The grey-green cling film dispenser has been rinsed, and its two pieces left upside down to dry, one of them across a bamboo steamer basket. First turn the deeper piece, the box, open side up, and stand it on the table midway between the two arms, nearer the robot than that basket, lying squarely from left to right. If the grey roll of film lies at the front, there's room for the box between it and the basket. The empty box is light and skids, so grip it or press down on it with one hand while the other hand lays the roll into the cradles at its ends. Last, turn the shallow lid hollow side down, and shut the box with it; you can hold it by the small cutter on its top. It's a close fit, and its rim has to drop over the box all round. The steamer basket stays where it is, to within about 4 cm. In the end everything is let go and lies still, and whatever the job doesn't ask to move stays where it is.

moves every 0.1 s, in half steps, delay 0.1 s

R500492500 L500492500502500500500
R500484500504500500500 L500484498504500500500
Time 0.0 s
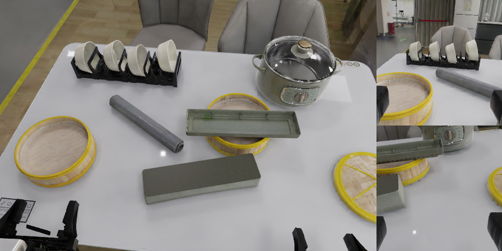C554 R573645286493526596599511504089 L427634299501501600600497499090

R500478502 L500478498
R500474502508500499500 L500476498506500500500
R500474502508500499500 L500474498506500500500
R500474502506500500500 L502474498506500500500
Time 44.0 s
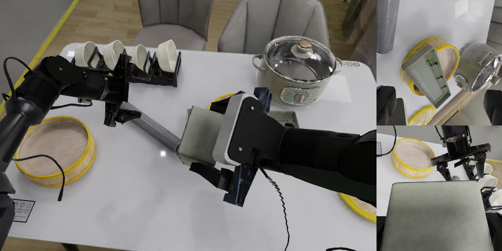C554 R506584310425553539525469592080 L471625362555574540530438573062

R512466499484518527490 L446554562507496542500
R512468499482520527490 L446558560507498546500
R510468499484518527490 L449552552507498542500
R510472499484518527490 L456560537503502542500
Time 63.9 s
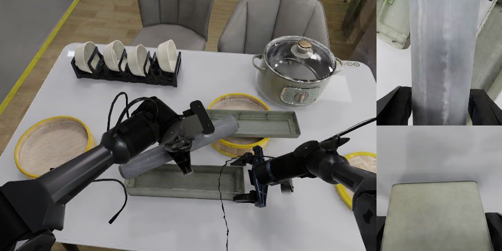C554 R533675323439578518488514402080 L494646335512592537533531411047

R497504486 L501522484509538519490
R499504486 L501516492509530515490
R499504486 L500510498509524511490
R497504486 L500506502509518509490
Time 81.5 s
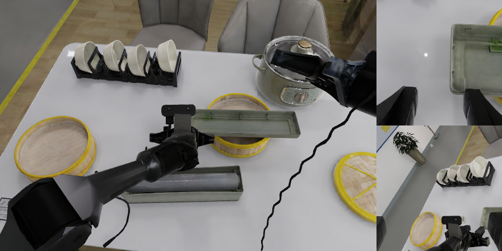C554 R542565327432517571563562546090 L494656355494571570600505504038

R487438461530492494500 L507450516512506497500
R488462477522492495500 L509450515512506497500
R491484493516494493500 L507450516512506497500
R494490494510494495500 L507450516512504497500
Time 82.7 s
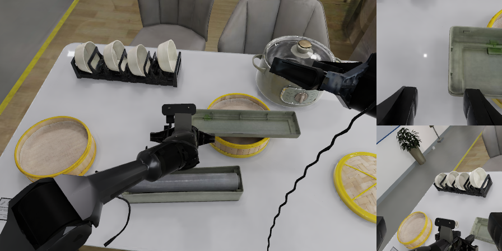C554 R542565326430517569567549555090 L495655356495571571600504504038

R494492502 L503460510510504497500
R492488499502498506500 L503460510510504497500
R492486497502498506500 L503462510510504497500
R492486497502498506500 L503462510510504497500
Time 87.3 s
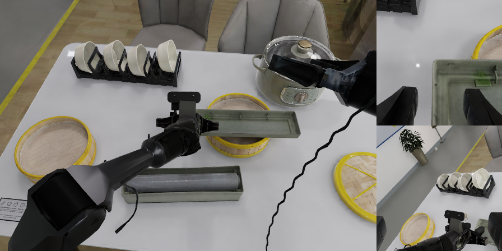C554 R541564327429516569566551556090 L499656367501567574600502497038

L505520514
L505516512
L503514508
L502512506
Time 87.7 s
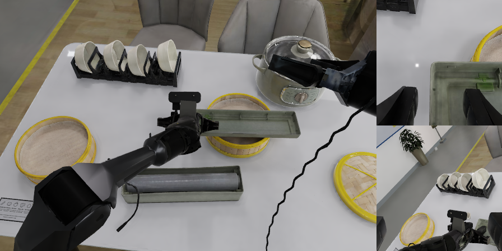C554 R541564327429516569566551556090 L500658369501567574600502497038

L498512502498498500500
L494514500498496500500
L490516499498494502500
L488514499498494502500
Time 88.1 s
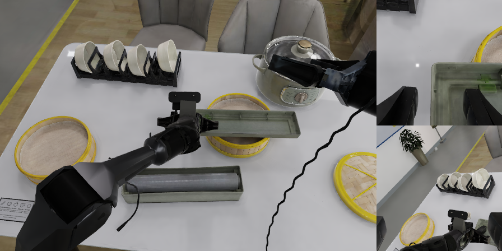C554 R541564327429516569566551556090 L499658370501567575600502497038

L488514497498494502500
L490514497496494502500
L492516495496496500500
L492514495
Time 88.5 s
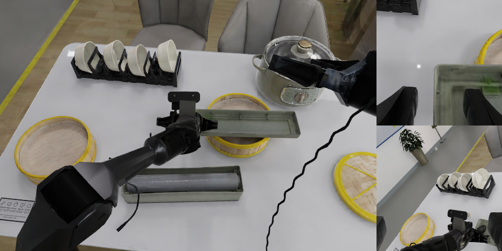C554 R541564327429516569566551556090 L499658370499566575600503499038

L494514494
L496514496
L496512494
L496512494
L496512496
L496512496
L496512496
L498512494
L498512494
L498510496
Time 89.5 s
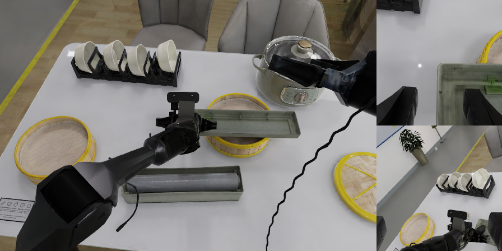C554 R541564327429516569566551556090 L498659370499567575600503499038

L498510496
L498510496
L498508496
L498510496
L498510496
L500510496
L498508496
L498508496
L498510496
L498512496
L498516496
L498514496
L498514496
L498512496498498500462
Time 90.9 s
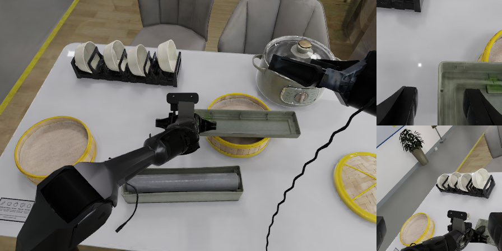C554 R541564327429516569566551556090 L498659370499567574600503500038

L500512496498498500462
L500510498498498500476
L498510498
L498510498
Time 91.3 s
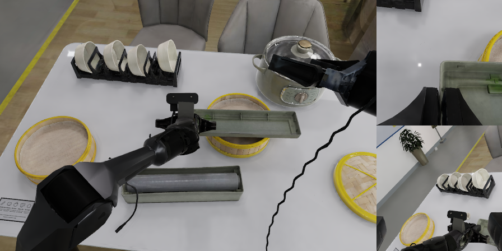C554 R541564327429516569566551556090 L498659370498567574600502500002

L498510498
L498510498
L498510498
L498510498
L498510498
L498508498
L498508498
L498508498
L498508498
L498508498
L498508498
L498508498
L498508498
L498506498
L498506498
L498502498
L498498498
L498480498498500500499
L498460498498502496499
L500440496497500492499
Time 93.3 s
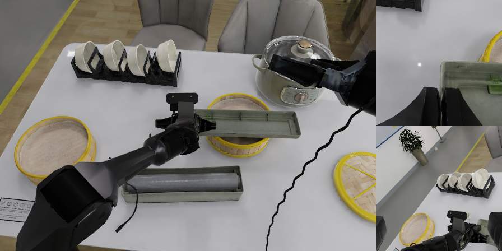C554 R541564327429516569566551556090 L498659370498568573600502500002

L504420496499500490499
L509412487499498480499
L517412481496498470499
L524422468489494459499
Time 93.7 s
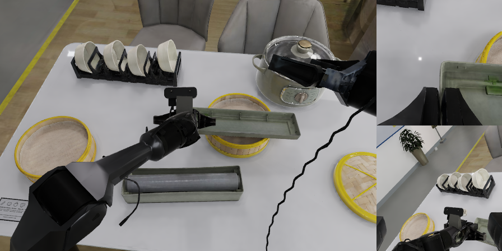C554 R541564327429516569566551556090 L497653367500572570600499502002

L530428462485494451499
L533430460482492447499
L535430460482492445499
L533430460482494445499
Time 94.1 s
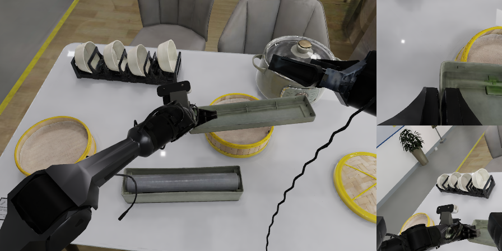C554 R541564327429516569566551556090 L500647361511579561597478510002

L533430462482494445499
L533426462482494443499
L536424464482494443499
L536420464482494441499
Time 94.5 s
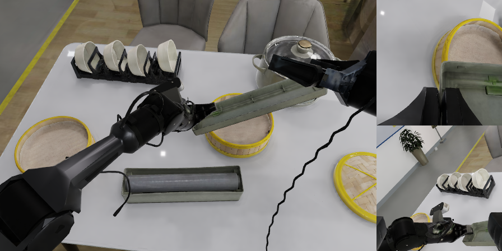C554 R541564327429516569566551556090 L503641354527582551589459520002

L538416465482496441499
L538414465482496441499
L538410465482496439499
L540406463482498439499
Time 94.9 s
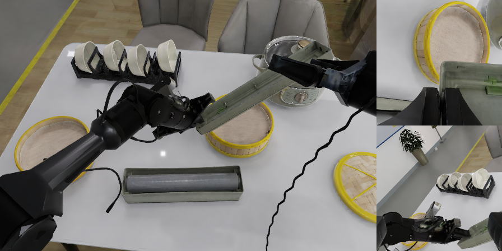C554 R541564327429516569566551556090 L506633347544580541576443530002

L540404463482498437499
L541400461480498437499
L541400459480498437499
L541398455478500437499
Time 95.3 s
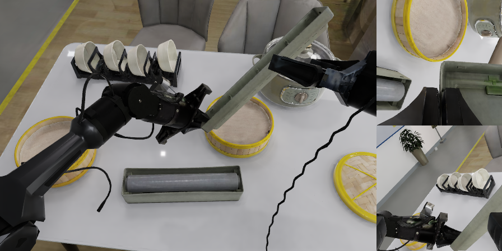C554 R541564327429516569566551556090 L510624341563572531560430539002

L541396451476500437499
L541396449474502438499
L538394445474502438499
L536398445474502442499
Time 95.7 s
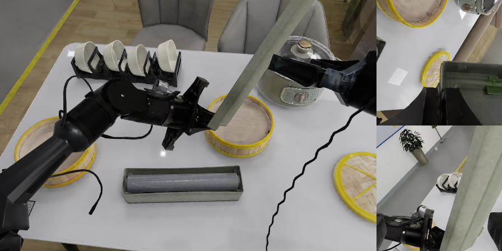C554 R541564327429516569566551556090 L514614332578558521544424548002

L535402448474502444499
L527418460479502453499
L522432474483502463499
L517446487490500471499
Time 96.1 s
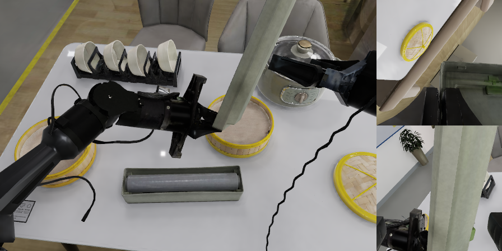C554 R541564327429516569566551556090 L517606326587547515532423556001

L516452493492498476499
L514454495495498478499
L512454495495498478499
L512454497495498478499
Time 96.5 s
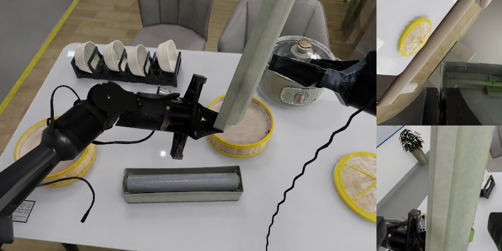C554 R541564327429516569566551556090 L517606325588546514531423556001

L512454497495498478499
L514456497495498478499
L514456495495498478499
L514456497495498478499
L514456497495498478499
L512456497495498478499
L512456497495498478499
L514456497495498478499
L500500500500500500499
hold
L504492500
L510476497495498486499
L514468499493498482499
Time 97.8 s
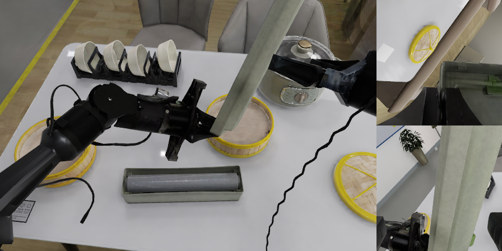C554 R541564327429516569566551556090 L515610325584552514538424553001

L514466499493498482499
L514466499493498482499
L514466499495496480499
L516464501495496480499
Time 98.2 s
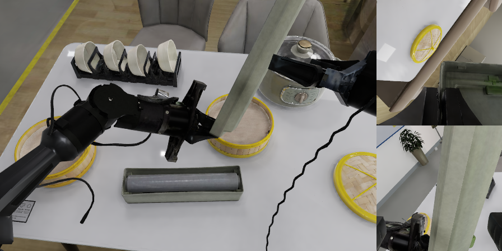C554 R541564327429516569566551556090 L515610325584553514539425554001

L516464501495496480499
L516460503495496480499
L516460503495496480499
L516450501494496474499
L518438501494494468499
L520410501493494456499
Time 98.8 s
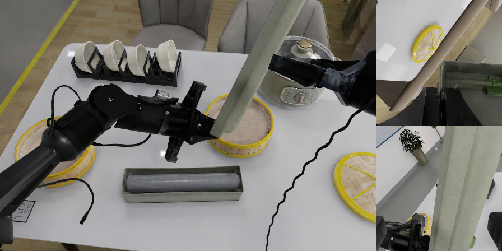C554 R541564327429516569566551556090 L516610325585552513537425554001

L522388499492492446499
L522372501494490438499
L520368501494490436499
L516384501492492444499
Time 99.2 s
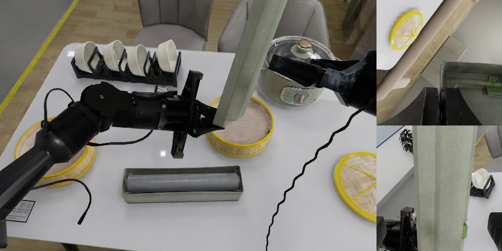C554 R541564327429516569566551556090 L518598324593534515520420556001

L512402501493494452499
L510432499492496464499
L508452499492498474499
L508472495491502483499
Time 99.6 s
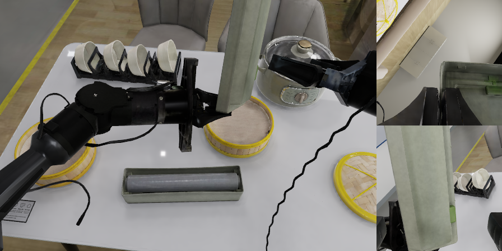C554 R541564327429516569566551556090 L519592325595524517510419557001

L510484493491504485499
L510484493491504485499
L512488495489504487499
L512486495491504487499
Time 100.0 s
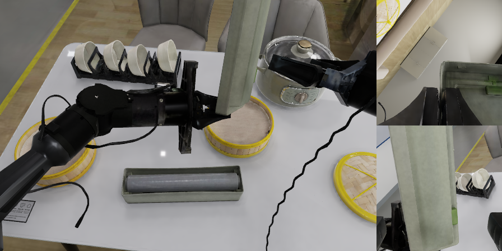C554 R541564327429516569566551556090 L519594325595526517512419558001

L512488493489506487499
L514490493489506487499
L514486495489504485499
L512484495489504485499
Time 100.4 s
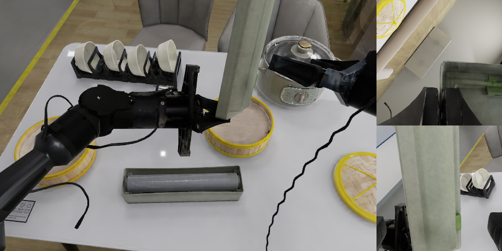C554 R541564327429516569566551556090 L519596324595528515515420559001

L512486495489504487499
L512480495491504485499
L512476497491502485499
L512472497491502483499
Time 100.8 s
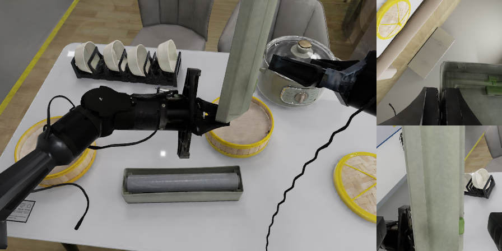C554 R541564327429516569566551556090 L519598324594530514516421559001

L512472497491502483499
L512470497491502481499
L512470497491502481499
L512470497491502481499
L512468497491500481499
L512468497491500481499
L512468497491500481499
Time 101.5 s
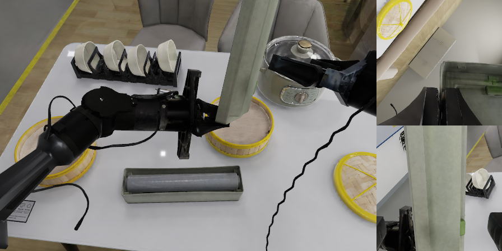C554 R541564327429516569566551556090 L519599324594531513517421559001

L512466499491500481499
L512466499493500480499
L512464499493500480499
R496500504500498500500 L512464499493500480499
R491502509500496500500 L512464499493500480499
R478504524500492502500 L512464497493500480499
R468504538500490504500 L512464497493500480499
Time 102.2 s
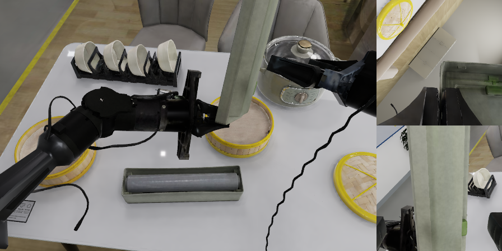C554 R539565328428516567564551557090 L519599324594530513517421559001

R461506551502490506500 L512466499493500482499
R461504549502492506500 L512468497493500482499
R470500536504494504500 L512468499493500482499
R476498528504496502500 L512468499493500482499
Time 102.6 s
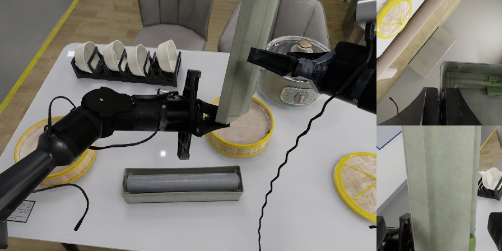C554 R533567336424514563560553560090 L519599324594530513517421559001

R477496522 L512468497493500482499
R481494515 L512468497493500482499
R483494513 L512468497493500482499
R485494511 L512468499493500482499
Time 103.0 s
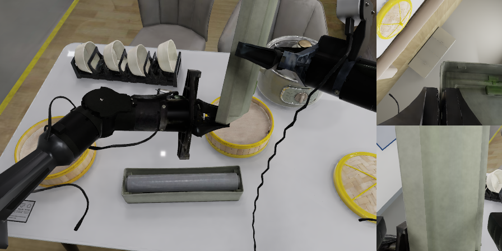C554 R530568339423512563558553561090 L519599324594530513517421559001

R487496511 L512468499493500482499
R489498511 L510470499493500484499
R489496511 L508472499493500484499
R491496509 L508472499493500484499
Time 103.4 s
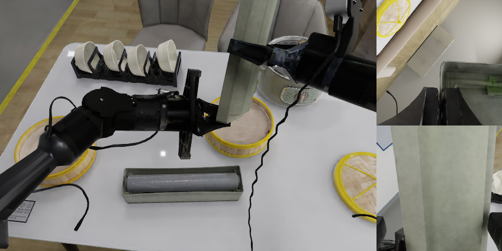C554 R527568341423512562558553562090 L519598324595529513516422560001

R492494505 L508472499495500486499
R496494502 L508474497495502486499
R496494500 L508474495495502486499
R498494498 L510472495495502486499
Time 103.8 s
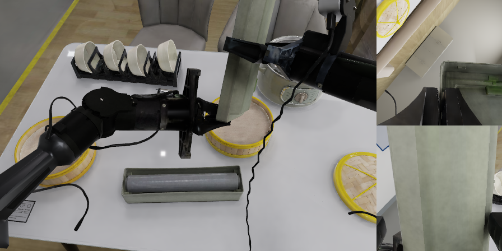C554 R526568343423512563558553561090 L519598325595529514515422560002

R498492496 L510472493495502486499
R500492496 L510472493495502486499
R500492496 L510472493495502486499
R500494496 L510472493495502486499
R500494496 L510472493495502486499
R500494496 L510476493495504488499
R500494496 L508480493497504490499
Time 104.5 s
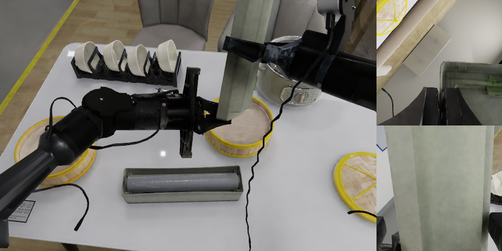C554 R526568343423512563559553561090 L520596325596526514512422562002

R498494496 L504486494500502494499
R498496496 L504490494
R500498496 L504492494
R500498496 L502492494
